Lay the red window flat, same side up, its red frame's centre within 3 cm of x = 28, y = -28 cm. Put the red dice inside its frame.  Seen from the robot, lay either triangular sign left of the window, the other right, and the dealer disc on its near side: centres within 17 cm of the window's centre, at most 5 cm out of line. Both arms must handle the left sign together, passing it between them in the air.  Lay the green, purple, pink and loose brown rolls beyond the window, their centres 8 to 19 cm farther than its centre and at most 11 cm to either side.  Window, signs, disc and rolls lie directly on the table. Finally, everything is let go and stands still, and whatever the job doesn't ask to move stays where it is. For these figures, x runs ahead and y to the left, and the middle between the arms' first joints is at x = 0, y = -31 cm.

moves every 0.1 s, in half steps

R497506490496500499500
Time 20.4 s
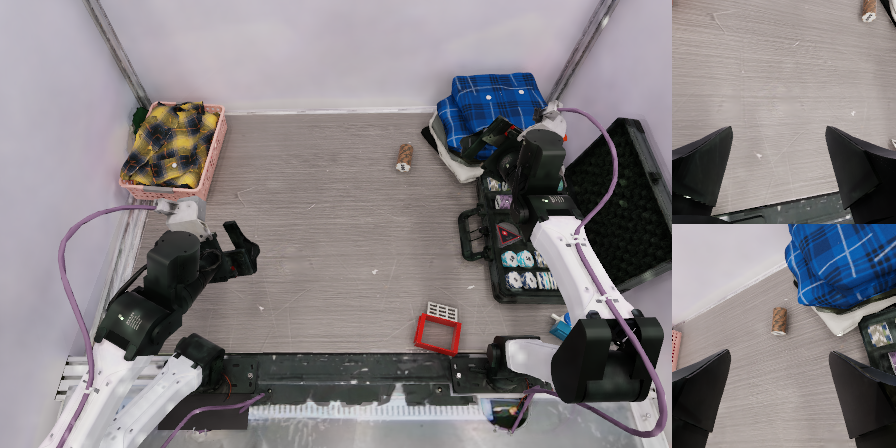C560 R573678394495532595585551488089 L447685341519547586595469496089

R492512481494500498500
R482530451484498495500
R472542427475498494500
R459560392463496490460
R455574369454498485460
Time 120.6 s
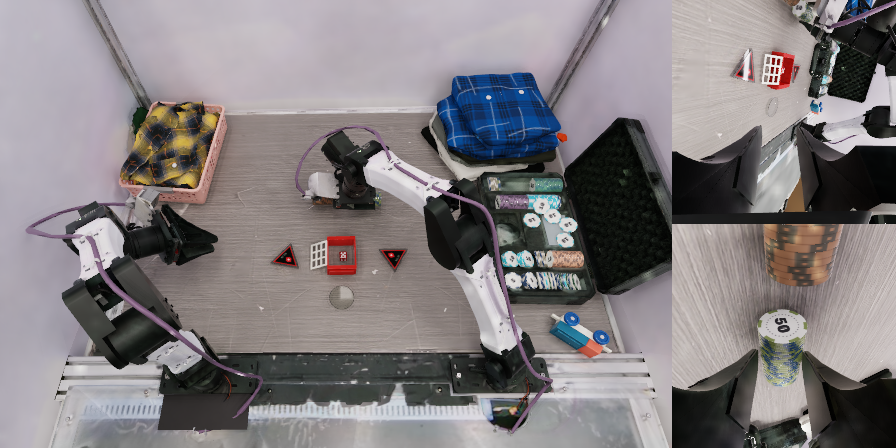C560 R513735399493595529496470595038 L430702353571546553544412518033

R482492514506504512490
R482492514506504512490
R483494512504504511490
R486494509503502510490
R488494506502502507490
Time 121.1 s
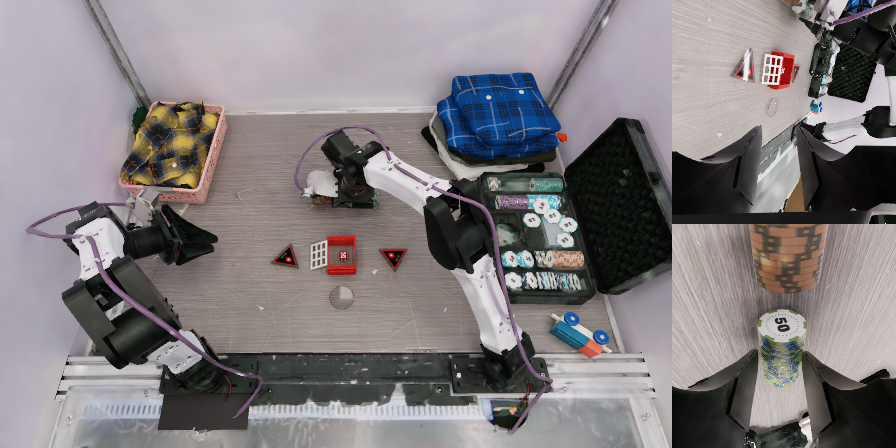C560 R512735401491594532498468595038 L430702353571546553544412518033

R490494503501502506490
R493494502
R496494502
R496494502
R494494501
R494494501
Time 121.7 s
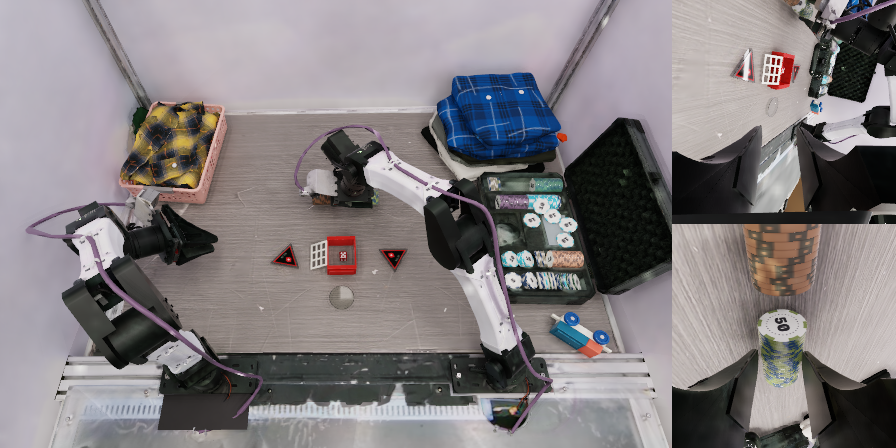C560 R511734401490594532499468595038 L430702353571546553544412518033

R496494499
R497496500
R500496500
hold
R503496500
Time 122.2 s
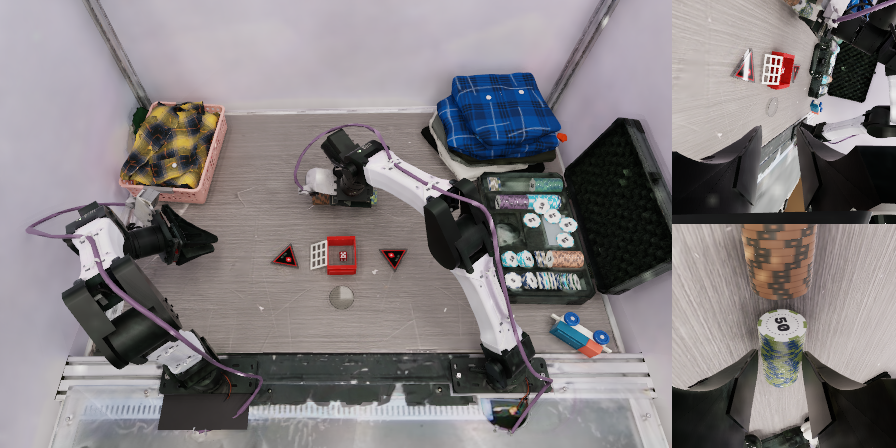C560 R510734401488594532500468595038 L430702353571546553544412518033

R503496500
R503496500
R503498500
R503496500
R503496500
R503498500501498498519
R503498500501498498519
R503498500501498498517
R503498500
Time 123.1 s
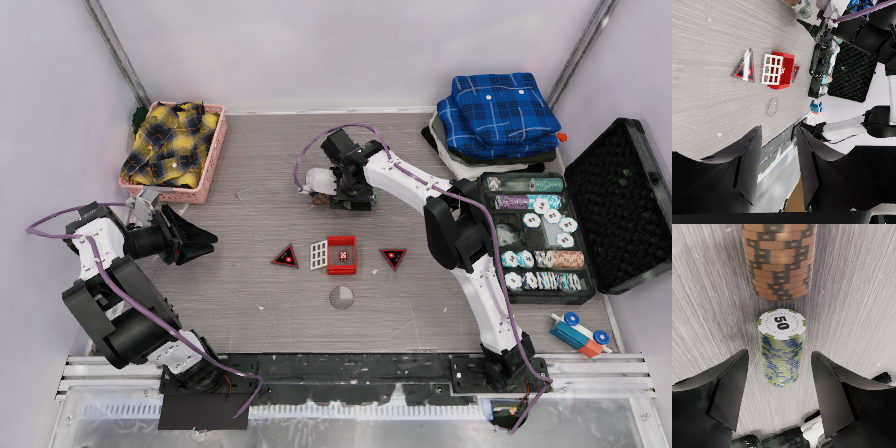C560 R510734401488594532500468595056 L430702353571546553544412518033

R503498500
R503498500
R503498500
R503496500
R504496498
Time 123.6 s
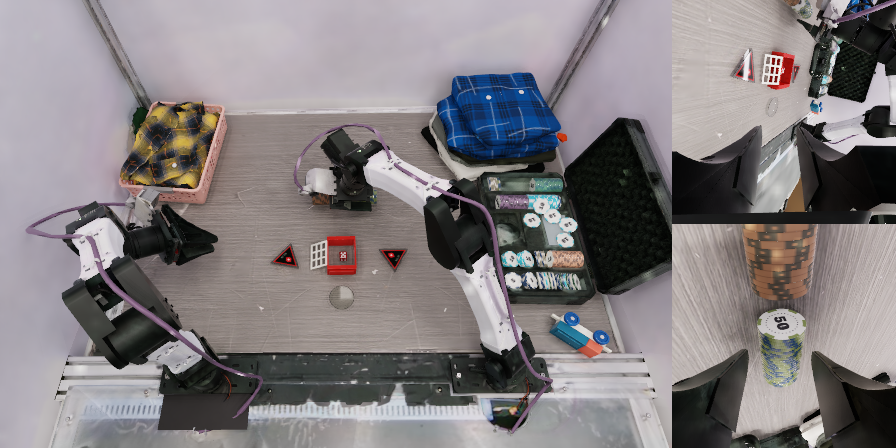C560 R510734401488594532499468595056 L430702353571546553544412518033

R505478496
R506458492
R507426488
R508392483
R506368485
R507362480
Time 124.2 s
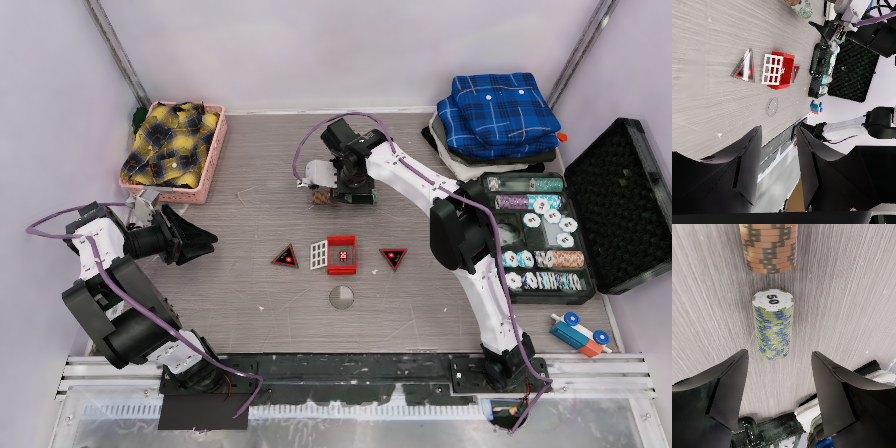C560 R511723401488594532499468595056 L430702353571546553544412518033

R534388475497502500500
R560420470491502498500
R611456468485502496500
R652476474481502498500
R697492477477504500492
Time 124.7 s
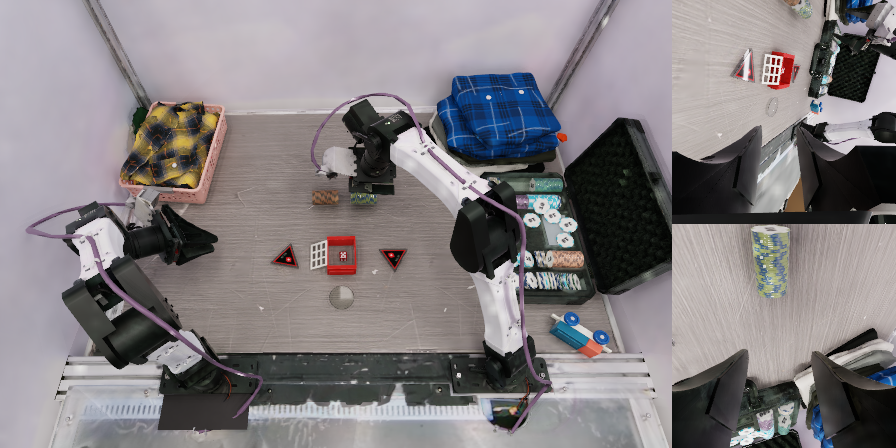C560 R526712397490595528501472596055 L430702353571546553544412518033

R710496482476502505492
R713502479475498506494
R709504474473494510500
R697508470473490510500
R686510465472488511500
